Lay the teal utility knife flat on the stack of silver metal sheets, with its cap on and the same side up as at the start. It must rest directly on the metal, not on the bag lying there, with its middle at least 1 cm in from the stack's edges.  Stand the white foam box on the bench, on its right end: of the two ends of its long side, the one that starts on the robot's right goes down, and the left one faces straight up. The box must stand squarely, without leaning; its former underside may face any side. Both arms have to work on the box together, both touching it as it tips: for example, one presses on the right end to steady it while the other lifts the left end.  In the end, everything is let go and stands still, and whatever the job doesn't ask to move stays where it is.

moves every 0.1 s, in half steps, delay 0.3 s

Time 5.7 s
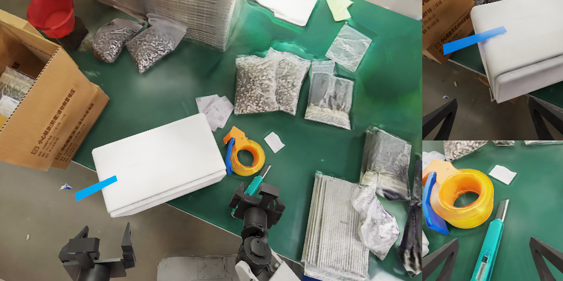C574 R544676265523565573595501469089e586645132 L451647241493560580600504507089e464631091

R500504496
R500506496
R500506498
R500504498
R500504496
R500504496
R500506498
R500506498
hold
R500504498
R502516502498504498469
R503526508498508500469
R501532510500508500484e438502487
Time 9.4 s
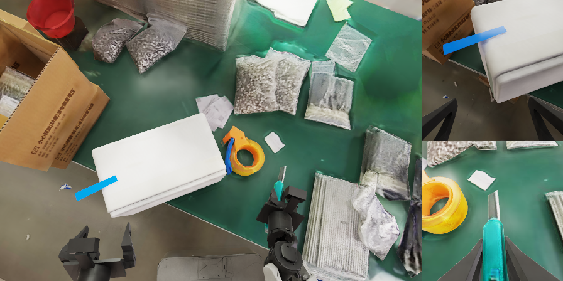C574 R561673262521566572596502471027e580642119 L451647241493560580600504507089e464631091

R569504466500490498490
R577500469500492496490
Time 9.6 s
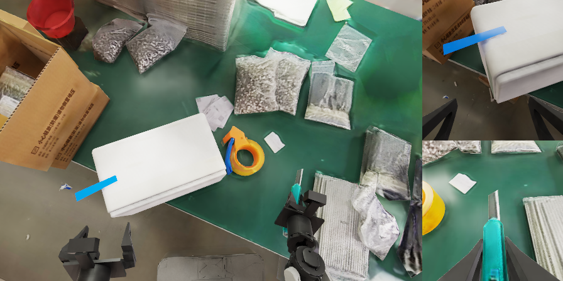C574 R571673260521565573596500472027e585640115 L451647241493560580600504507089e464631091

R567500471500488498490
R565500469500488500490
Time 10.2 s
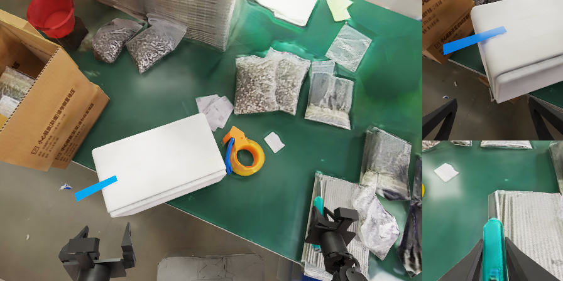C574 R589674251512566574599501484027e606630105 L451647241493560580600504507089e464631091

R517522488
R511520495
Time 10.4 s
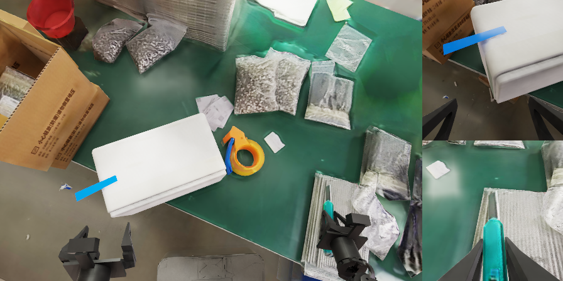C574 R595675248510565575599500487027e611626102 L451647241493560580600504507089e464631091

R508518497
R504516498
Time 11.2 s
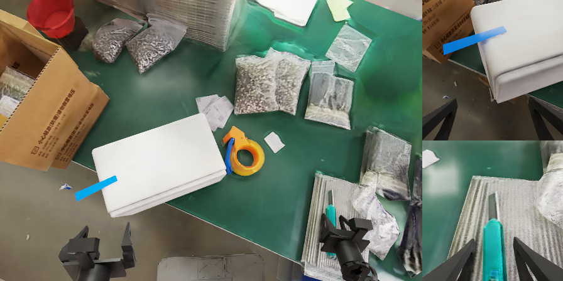C574 R599680246509565575599501488049e615624100 L451647241493560580600504507089e464631091

hold
R500478500
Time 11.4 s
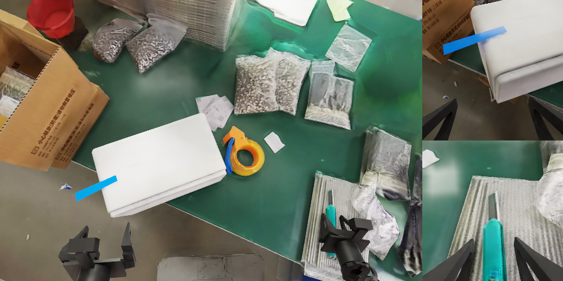C574 R600680246509565575599501488050e615624100 L451647241493560580600504507089e464631091

R500456500
R498464502
R498488500
R502504498
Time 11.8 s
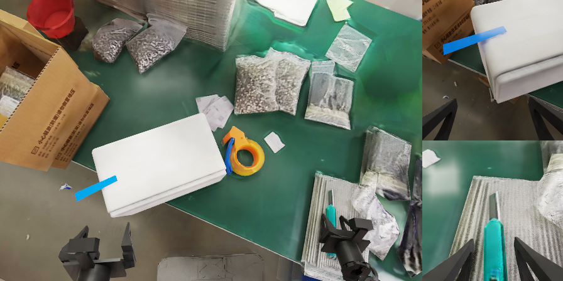C574 R599678246508566575599501488050e615624100 L451647241493560580600504507089e464631091

hold
hold
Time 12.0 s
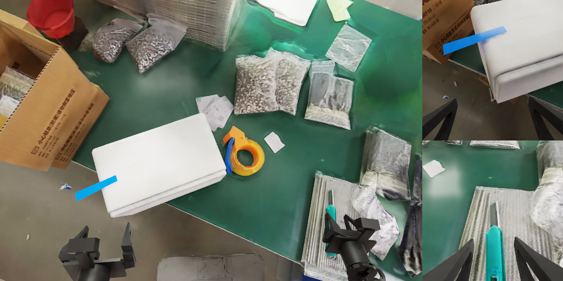C574 R599674247509564576599501488050e615624100 L451647241493560580600504507089e464631091

hold
R498476498498496504500 L500500500500500500479
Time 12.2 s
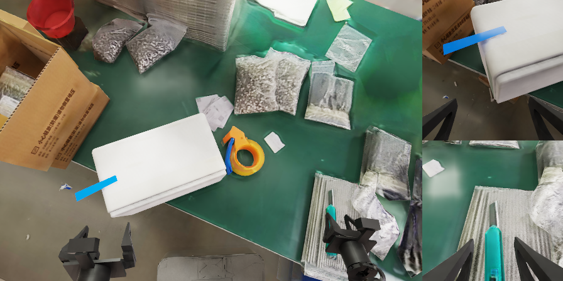C574 R600674247509565576599501488050e615624100 L451647241493560580600504507089e464631091

R496450500499490510500 L500500500500500500479
R487432509504486516500 L500500500500500500468
R478432517504484518500 L500500500500500500479
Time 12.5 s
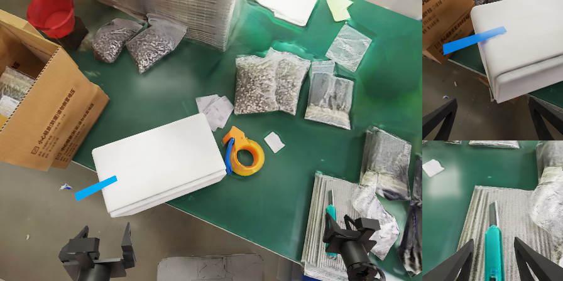C574 R599674247508565575599502488050e615623100 L451647241493560580600504507084e464631091

R469442515502484518500 L500500500500500500490
R456456525502484516508 L500500500500500500480
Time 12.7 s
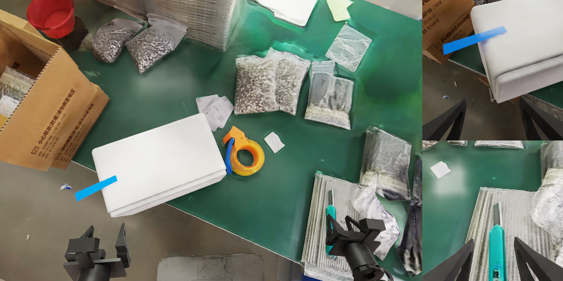C574 R599669247502566575599506492050e617622099 L451647241493560580600504507061e464631091

R445466532502484518508 L500500500500500500479
R438464541502484520505 L500500500500500500489
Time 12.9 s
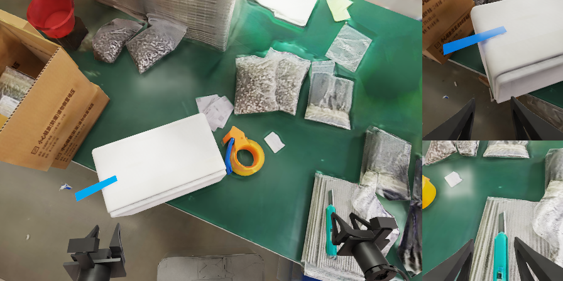C574 R597663248494565576599513497050e620621100 L451647241493560580600504507044e464631091

R440470543502484518507e530514557 L500500500500500500483e486498500
R440474543504484518506e535512561 L500500500500500500483e484498498
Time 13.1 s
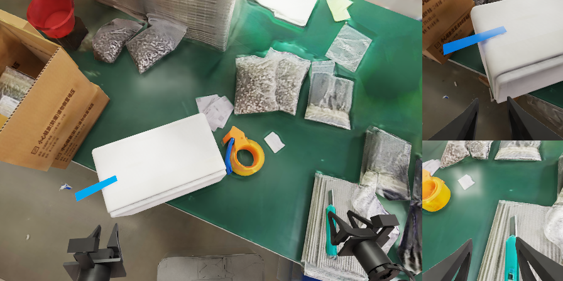C574 R592659250485564575598519503056e621622103 L451647241493560580600504507029e464631091

R444478542504484516500 L498500500500500500494
R465484530503492510500 L500500500500500500506
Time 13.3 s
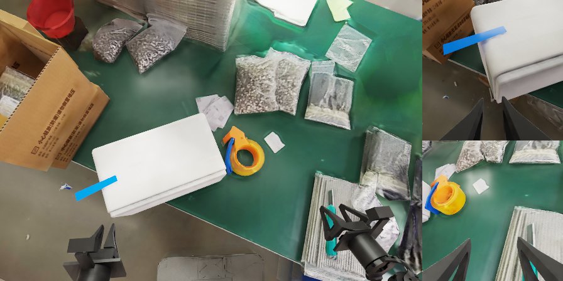C574 R585656253476563574596527508059e622624107 L451647241492560580600504507017e464631091

R463482532503492510507e519508546 L490504503
R445484532500486516507e524508556 L478510504500500500496
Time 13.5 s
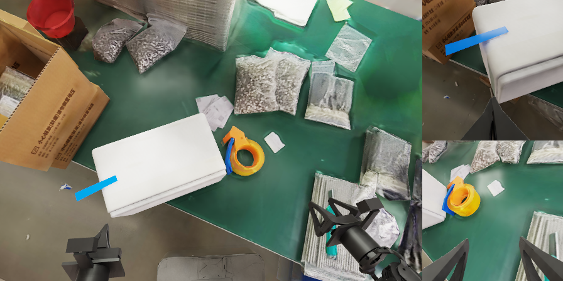C574 R578654257467561572593533515063e625625113 L450647241492560580600504507000e463630091

R438482537502484518500 L470514505
R472476537505492510500 L480510502
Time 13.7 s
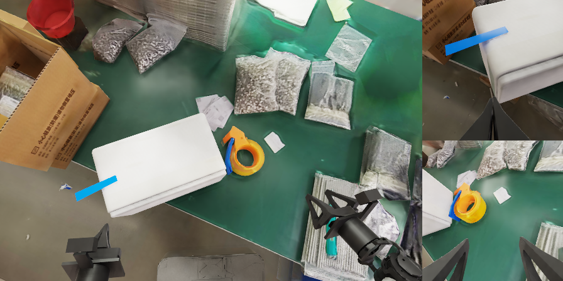C574 R575652261463558573592536517064e626627118 L450647241492560579600504507001e462630091

R465480532503492510506e516504551 L485506510504508500500
R447484532500488516506e518504558 L480508518510514497500e438494503
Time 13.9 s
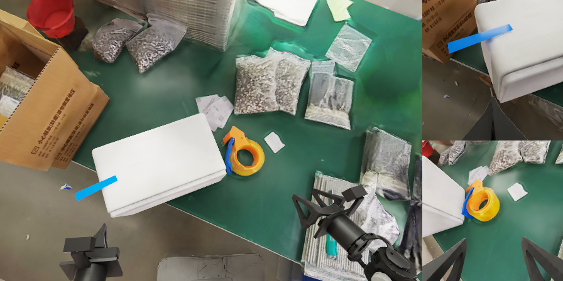C574 R567652262454556569587543522069e628628122 L448648241492561579600504507000e461630091

R440484537502484516500 L468514522510516499500e424492504
R470476538505492510500 L477512513504510502500
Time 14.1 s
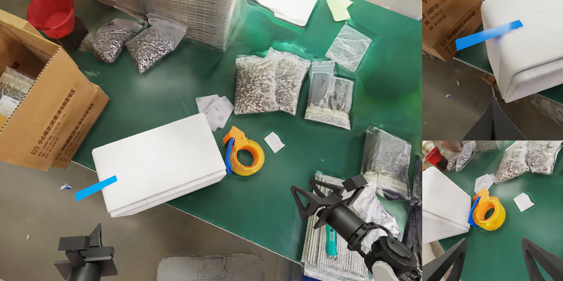C574 R565649266451553569585546525070e628629127 L446649241493560579600504506000e459630091

R466478536503492512506 L488508515506510499500
R447484532502486516506e504506558 L490508523510514497500
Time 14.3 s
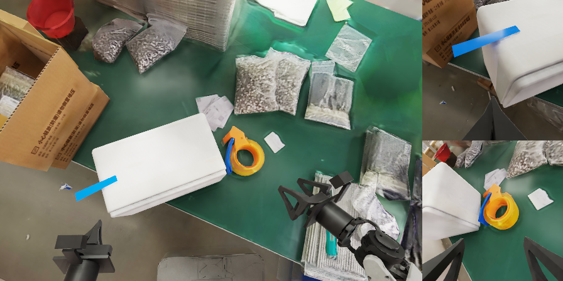C574 R557650267443551564580552530074e629629132 L444650244498557582600502501000e454630091

R436484537500484518500e502508570 L485506530510518497500
R463478532503492512500 L478506521506510501500
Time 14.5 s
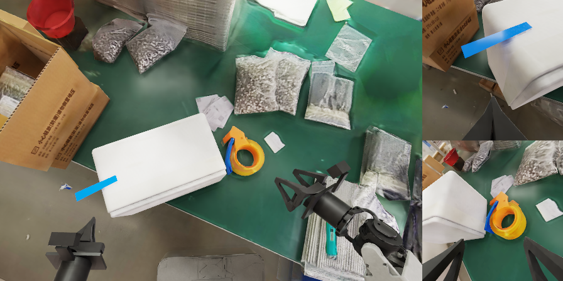C574 R555647272440548564578553533075e629631138 L441651245501556583600503497000e448629092

R472476537505494510506 L488502523508510499500
R452480535504488516506e492506557 L493504529510514497500
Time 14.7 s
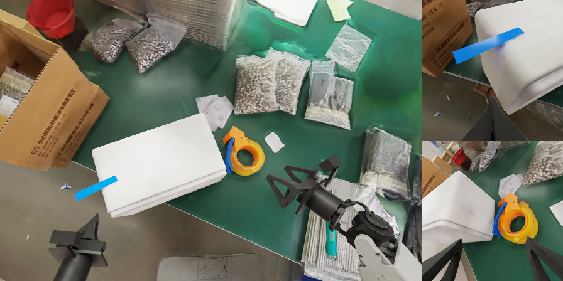C574 R547647273433544560572559536079e629632142 L442652247507553585600500492000e445629093

R436482539502484518500e490506570 L492502535510516497500
R462478534503492512500 L488504523506510501500
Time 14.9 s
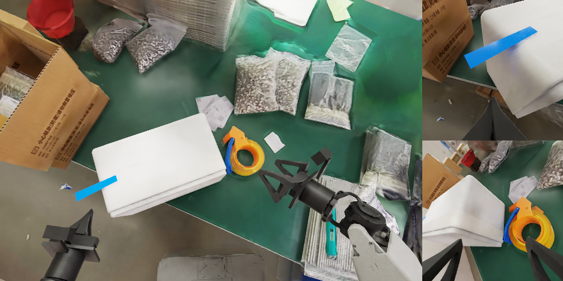C574 R544644277429540558568562540081e628633148 L439652249509551586599502488000e441629095

R467478530503494512505 L489500525508510499500
R454484521502490516505 L495504525508512497500
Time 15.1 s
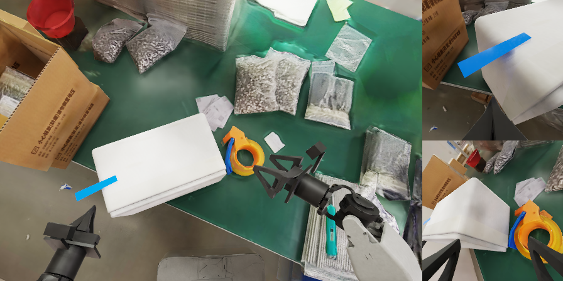C574 R538644279424537554562566543084e628633153 L440653252516547587598499483000e439630096

R445494516500488514500e485504544 L493504527508512497500
R453490515501492512500e490502539 L492502523506510499500
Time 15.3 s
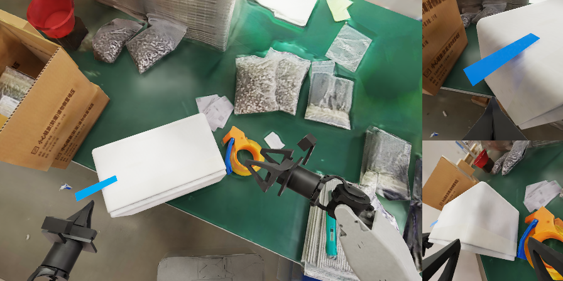C574 R534641283421533552558567546085e626634158 L438653255519545587598500479000e435630099

R476484519503496508500 L494500517504506500500
R483488514503496506500 L496500517506506499500
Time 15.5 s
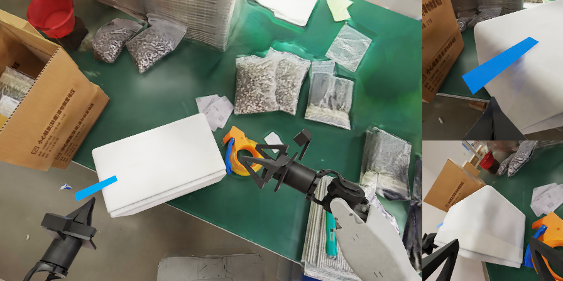C574 R529641284418529549553571547088e624635161 L438654257523543587597499475000e433630101

R481496508503496506500 L498502516506508499500
R482496504501498506500 L496502515504508500500
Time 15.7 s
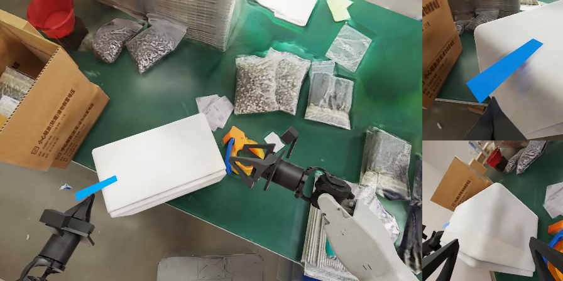C574 R524641284415525546548573549088e623635164 L437654259526541587596500472000e431631103

R480498500500498504500 L496500515504508500500
R480498500500496504500e500498514 L498500514506506497500
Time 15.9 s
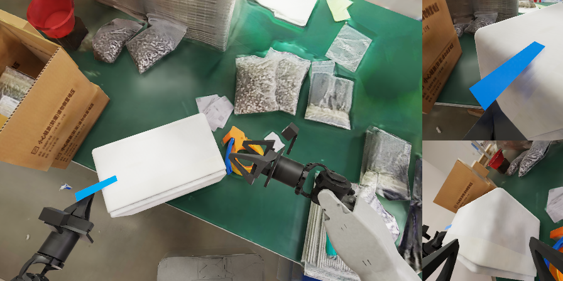C574 R524640286414524545546573550088e622635166 L437654260528539588595500470000e430631104

R482496502500496504500e502496516 L497502512504506498500
R487492507502498504500 L499502512504506500500
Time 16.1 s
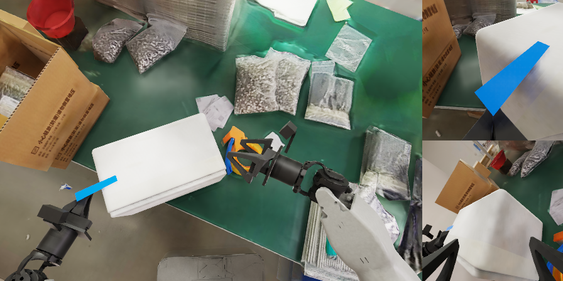C574 R522639286413522544545574551088e622635167 L436654261530538587594500467000e429631105

R490494505 L499500510504506500500
R496498504 L499498506
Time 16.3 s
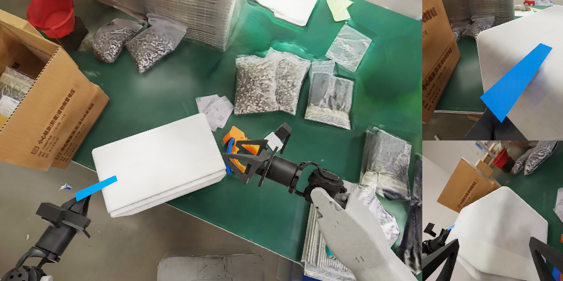C574 R519640285412521542543575551088e621636168 L436654263532536587594500465000e427631107

hold
hold
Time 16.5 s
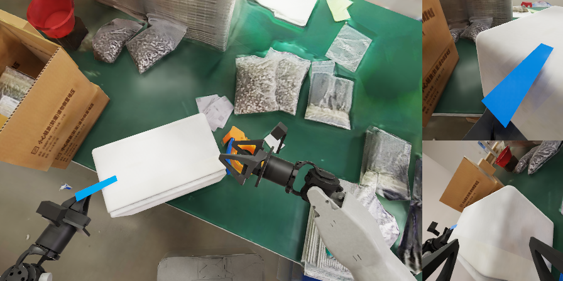C574 R518640285411520542541575552088e621636169 L436654264534535587593500463000e427631108

hold
R486498498 L502500502
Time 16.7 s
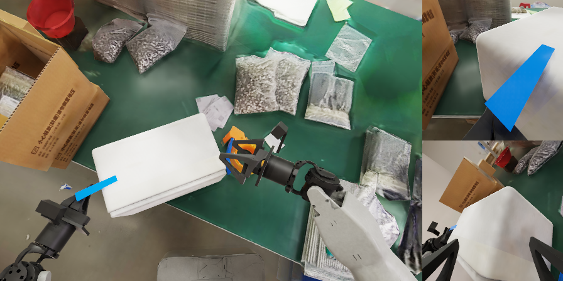C574 R518640285411520542541575552088e621636169 L436654264535534587593500463000e426631108

R471500491 L502502504
R460498486 L518504514
R456498481 L529506523
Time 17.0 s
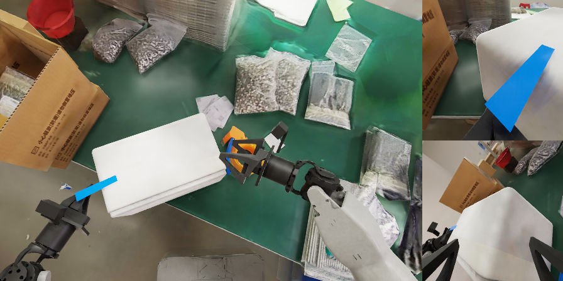C574 R518639286411520542541575552088e621636169 L436654264535534587593500462000e426631108

R460496484 L533500523
R464496486 L526498517
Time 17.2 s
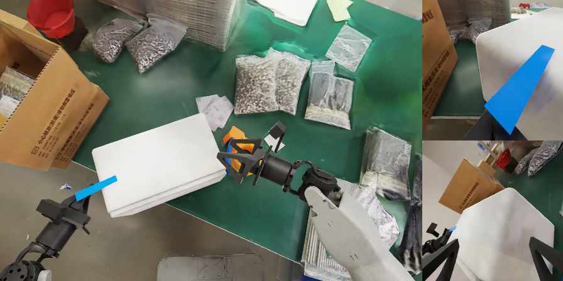C574 R515640285412520543542575552088e619636169 L437655265536534587593500462000e426632109

R470498487 L523500512
R475498489 L527502509
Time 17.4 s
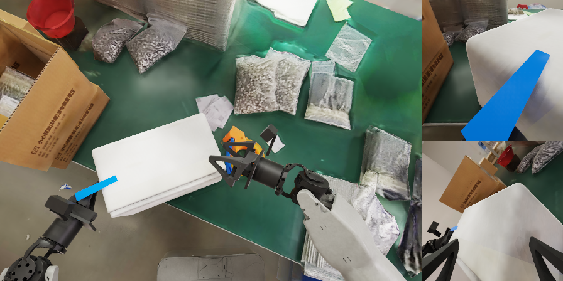C574 R511639284411520542541575552088e617637169 L440655267537533587592500461000e427632111

R485494492494498505500 L527484507
R493488495491498507500 L528468503
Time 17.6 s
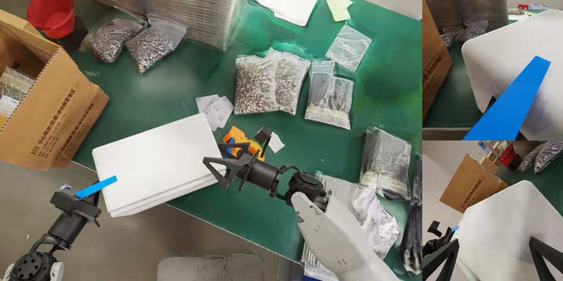C574 R508639283412520543542574552088e615638169 L442655269535533587593501462000e427633112

R500482500485498510500 L533446506
R500476504481500512500 L532424513504506496500
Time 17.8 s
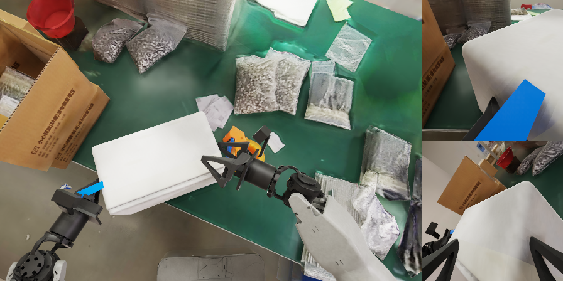C574 R508639284413520545543574551089e614639169 L442654270533534588593502464000e428634113

R494478501485498510500 L526430513506504497500
R490480501487498509500e502496516 L526434517504504498500
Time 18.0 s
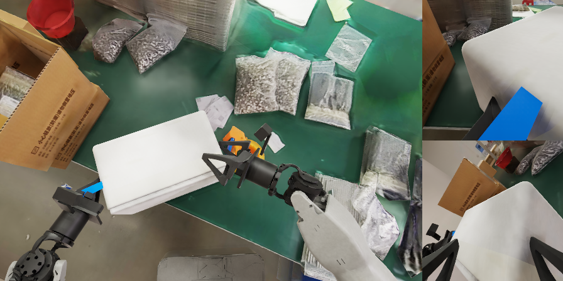C574 R509638285413521545543577548089e613639169 L443653270533537587593501464000e428634114

R493480507483498512500e506494521 L530434521502506498500
R497474512485498512500 L537424524504508496500
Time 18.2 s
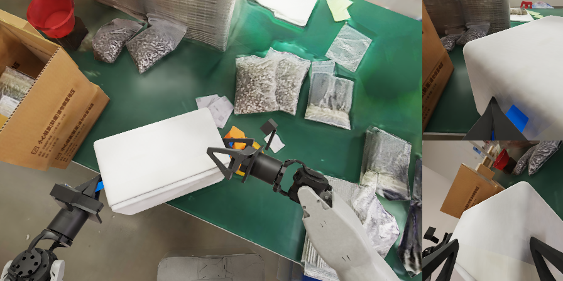C574 R511636287413521545542580543089e612639169 L444646272533536587593501464000e428635115

R494480521483498514500 L539424530504510496500
R488494523480500516500 L536432534504510496500
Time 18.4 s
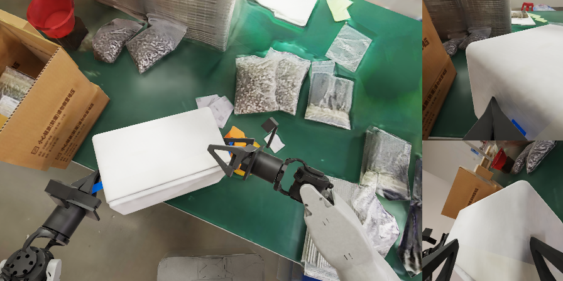C574 R512637288414522545541584537089e612639170 L445641273532536588594502465000e428635118

R481498514483500514500e497496526 L529446529504508498500
R475498515482500516500e499494530 L528446533504508498500
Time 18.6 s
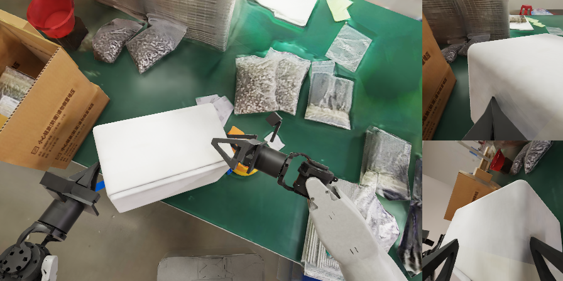C574 R513635291414522545539587532089e612639172 L447634276533535588593501464000e427636122

R474498523478498517500 L530444537502510496500
R480494520485500514500 L531460525499512494500
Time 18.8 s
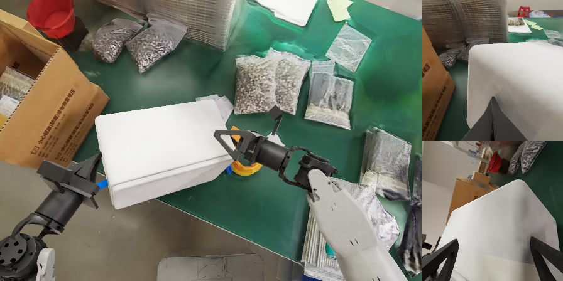C574 R514636295414522546536590524089e610639174 L448628280534534587593502463000e426637127

R462494516486498516500 L517458528502510496500
R454506519478500519500e469502530 L516460534500510498500
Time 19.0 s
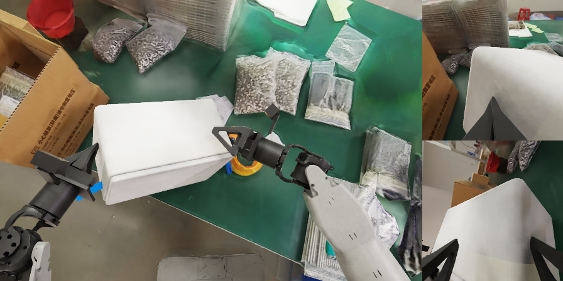C574 R513638297414523545533593517090e611638177 L449624284535533587592502462000e425638132

R442514522474502519500e459504531 L516458536500510498500
R436506519476502521500 L512458535502512496500
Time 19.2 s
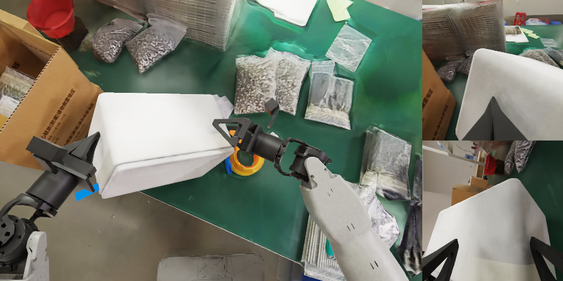C574 R513639300414523546531595511090e608639179 L451617287538531587592502460000e424638138

R429506512478504522500 L509470523502512496500e464484538
R424514502478504521500 L504478516500510498500e461480526
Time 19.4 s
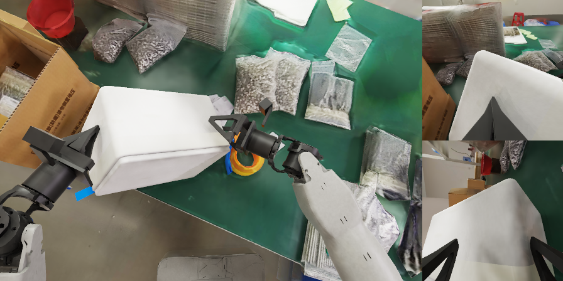C574 R509644303414524545527596501090e605639181 L451614291539531586591502458000e422638143

R427516492480502518500 L501494508498508500500
R432512487482500516500 L504496504498508500500
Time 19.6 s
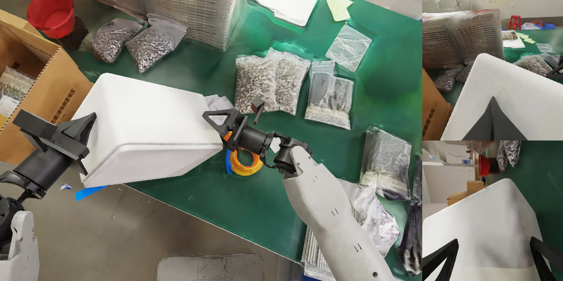C574 R505646305414523545522597492090e600640183 L451609294543529586589501455000e420637149

R446510488491500513500 L518500500498510496500
R454506487499498510500 L524506499498508498500
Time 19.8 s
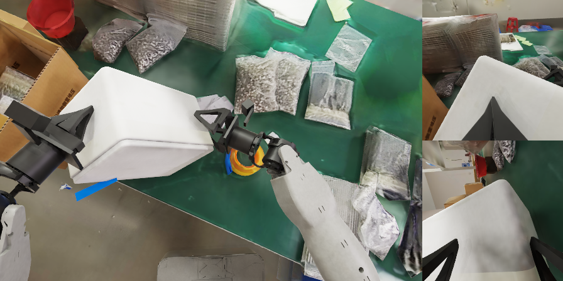C574 R499650306414523545517597483090e594641184 L450606296544529585588502453000e416635151

R467514490503498508500 L532522502498508498500e490494503
R479522494503498506500 L537534504498508498500e494496499
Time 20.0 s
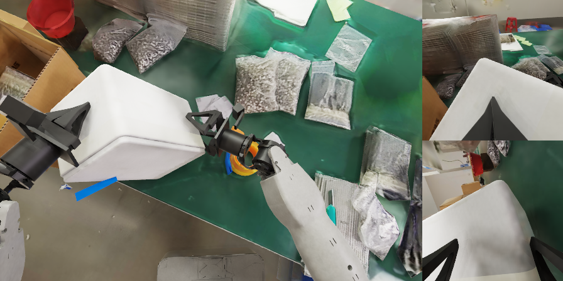C574 R494653305414523544514596477090e590642183 L450605297546528584587503452000e415634153

R490530499501498506500 L526538499496506498500
R492530499503498508500 L516530498
